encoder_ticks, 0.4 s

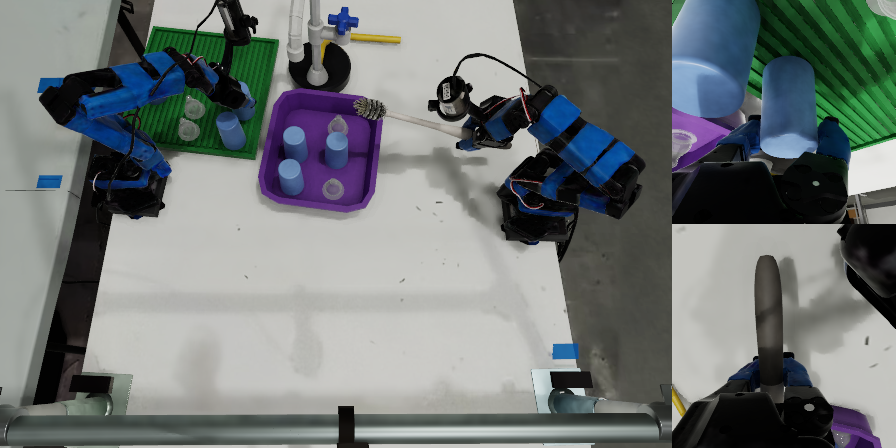R joints 45 -61 59 70 133, 87 -211 82, 25 28 -93, -97 7 -24, 11. L joints -47 -19 46 34 91, 167 170 60, 35 -36 -86, 72 69 0, 39. Camera -276 -11 672, 33 0 -94, 6 -100 2
2562,1358,2715,2850,3563,11,1515,1837,2567,2431,3083,39

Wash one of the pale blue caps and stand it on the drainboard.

2562,1358,2715,2850,3563,0,1516,1842,2555,2428,3084,0
